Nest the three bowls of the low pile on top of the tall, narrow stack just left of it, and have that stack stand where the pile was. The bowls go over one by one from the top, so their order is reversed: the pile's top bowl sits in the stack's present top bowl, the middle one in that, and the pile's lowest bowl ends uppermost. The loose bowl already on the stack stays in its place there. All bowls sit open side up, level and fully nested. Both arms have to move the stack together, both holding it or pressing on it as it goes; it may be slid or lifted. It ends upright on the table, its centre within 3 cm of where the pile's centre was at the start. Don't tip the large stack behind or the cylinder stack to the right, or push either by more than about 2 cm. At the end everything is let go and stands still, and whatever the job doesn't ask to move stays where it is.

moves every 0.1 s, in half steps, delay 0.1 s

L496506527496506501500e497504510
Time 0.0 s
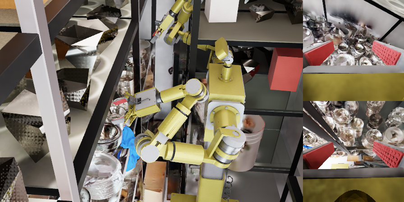C535 R502720731445583506514502599084e542712760 L460707527411543512498469595085e498728496

L488524603488520500500e491514540
L490554689475538497500e486526573
L511588753469552496500e488538599
L546618784469562494500e494548614
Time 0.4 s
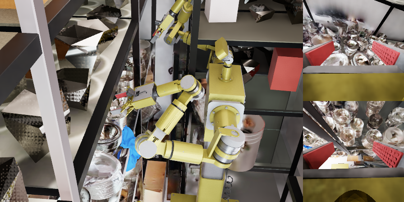C535 R502720731445583506514502599084e542712760 L459717563416547528524485596085e496733508

L582636783469564494500e502552617
L609634747475560493500e511550609
L611612688483550494500e514544587
L576570611491530495500e511528553
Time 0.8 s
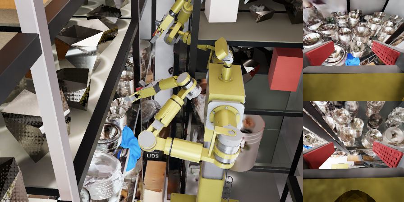C535 R502720731445583506514502599084e542712760 L479743616436557552563500577085e497741527

L532528540497510496500e505510522
L507508509
L503502504
L503502504
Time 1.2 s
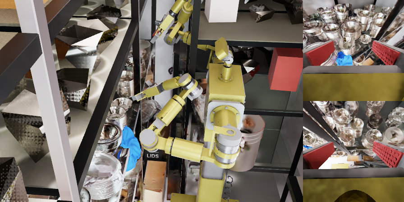C535 R502720731445583506514502599084e542712760 L483747621439559554567500575085e498744532

L501502504
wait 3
L500500500500500500460
L500500500500500500460
L500500500500500500468
L500500500500500500488
L500500500500500500505
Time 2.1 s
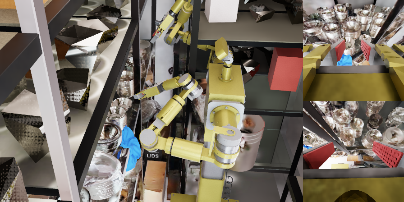C535 R502720731445583506514502599084e542712760 L483747621439559554567500575040e498744532

L500500500500500500505
hold
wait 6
L501504508498502500500e500498502
L502514528498504498500e501498506
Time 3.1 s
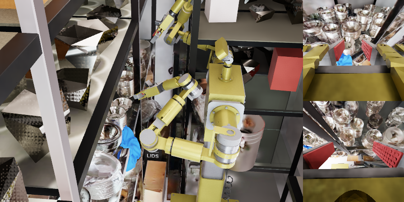C535 R502720731445583506514502599084e542712760 L483747622440559554567500574043e498744533

L503528552495508495500e504498512
L504544574493510493500e505496520
L503556591493512493500e507496523
L500566603493514493500e510496527
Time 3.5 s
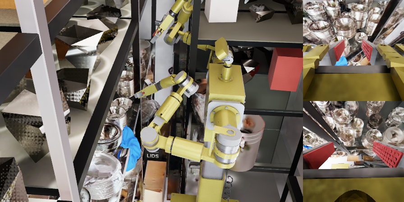C535 R502720731445583506514502599084e542712760 L484756638447564556573500569043e499743536

L495576608495512491500e510494531
L485580607495510493500e513494533
L474582603497510496500e513496535
L465578598500510498500e515498534
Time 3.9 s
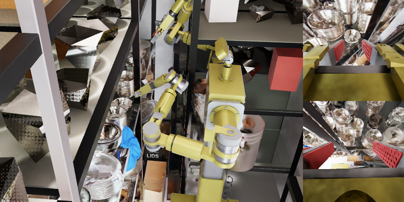C535 R502720731445583506514502599084e542712760 L481773663456568559579497561043e502742543

L454574589500506500500e515498536
L447564580502504502500e517496536
L443550569505504505500e514498530
L441538555505504509500e514500524
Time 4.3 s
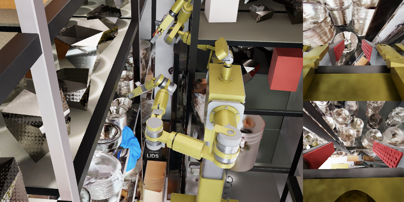C535 R502720731445583506514502599084e542712760 L470786681458565563582497557043e505742550

L443528542505504509500e511500523
L452516533505502507500e511500519
L465508523503502506500e508500515
L480504513503500504500e505500507
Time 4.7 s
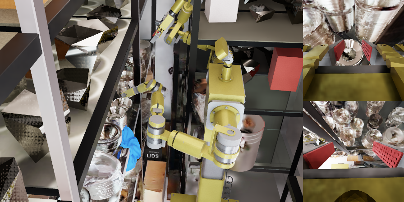C535 R502720731445583506514502599084e542712760 L460790689456561567584500555043e507742554

L492502503e500500502
hold
hold
hold
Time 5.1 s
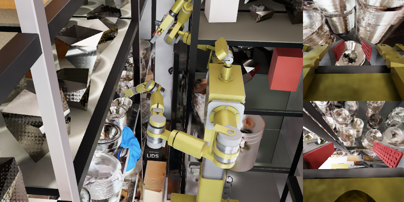C535 R502720731445583506514502599084e542712760 L459791690456560567583500556043e508744556

hold
L486536504e503522504
L469604508502502502500e510564511
L475620508e513572508
L492564499e509534507
L500514498
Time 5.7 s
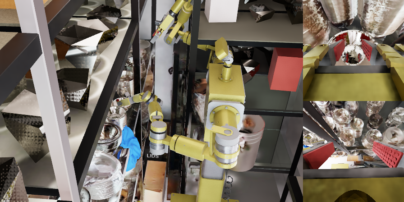C535 R502720731445583506514502599084e542712760 L454809691456559568583500555043e509752557

hold
hold
hold
L502500500500500500540
L500500500500500500540
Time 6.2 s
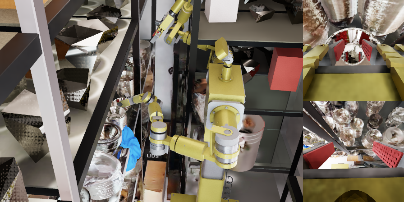C535 R502720731445583506514502599084e542712760 L455809691456559568584500555053e509752557

L500500502500500500530
L500500500500500500511
L500500500500500500508
L500500500500500500508
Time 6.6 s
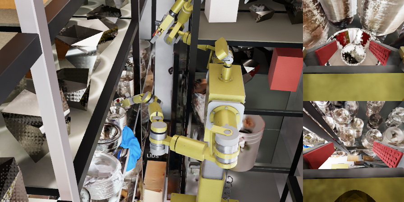C535 R502720731445583506514502599084e542712760 L455808691456559568584500555075e509752557

L500500500500500500508
L500500500500500500508
L500500500500500500508
L500500500500500500508
L500500500500500500508
L506492501500500500508
L511486505500500500508
L512476498500500500508
L513468490500500500508
L514460482500500500508
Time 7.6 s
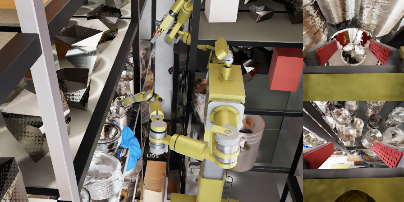C535 R502720731445583506514502599084e542712760 L457804691456559568584500555075e508749555

L515454476500500500508e480460471
L514450468500500502508e477456463
L510446458500500502508
L502450457500500500508
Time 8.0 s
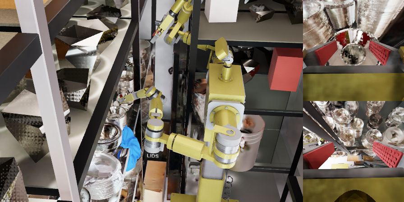C535 R502720731445583506514502599084e542712760 L461793684456559568584500555076e504742548

L494456460500500500507
L492460459
L490462457500498500500
L490462455500494500500
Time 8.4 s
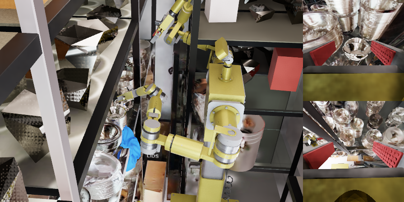C535 R502720731445583506514502599084e542712760 L460784675455559567583500555081e500737539

L490462457500494500500
L490464457500496502500
L490466455500494502500
L488466457500494500500e495468466
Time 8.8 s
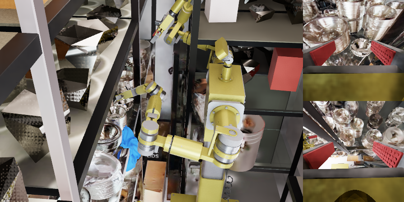C535 R502720731445583506514502599084e542712760 L458777665452559565581501559081e499732532

L488464457500494500500e497468466
L484464456500494500500
L486468460500494500500
L484466458500494500500
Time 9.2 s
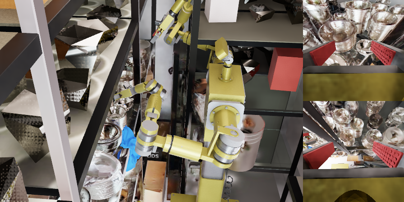C535 R502720731445583506514502599084e542712760 L455770656449559563578501563081e498727525

L484466460500494500500
L483470464
L486472470500496500500
L486478476
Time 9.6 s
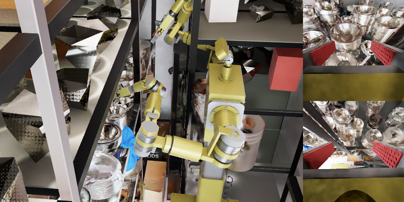C535 R502720731445583506514502599084e542712760 L452763648447559561576500566081e498724519

L489482481500498500500
L492486485
L495490491500498500500
L497496496
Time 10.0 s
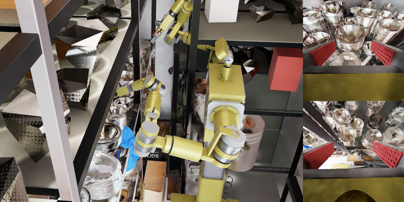C535 R502720731445583506514502599084e542712760 L450760644446559560575501567081e498722517

hold
hold
hold
L500500500500500500464
L500500500500500502464
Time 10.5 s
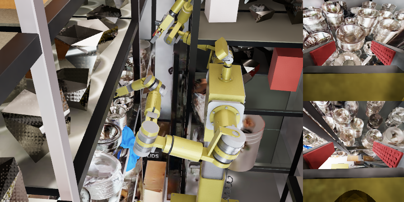C535 R502720731445583506514502599084e542712760 L450760644446559560575501567074e498722517

L500500500500500500472
L500500500500500500491
L498500500500500500506
L500500500
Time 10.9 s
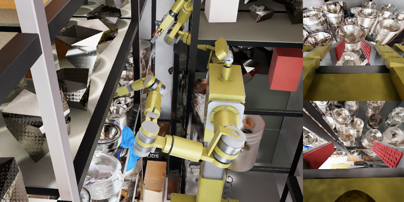C535 R502720731445583506514502599084e542712760 L450760644446559560575501567043e498722517

hold
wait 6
L501510518500502500500e498510512
L507540566500508500500e497534549
L518576617500516498500e502560589
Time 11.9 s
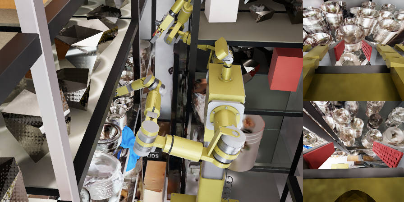C535 R502720731445583506514502599084e542712760 L450763650447559561576501565043e499726524

L535598647500520498500e512578611
L549602647500520500500e524582614
L556588623500516500500e532570597
L541554575502510498500e524544559
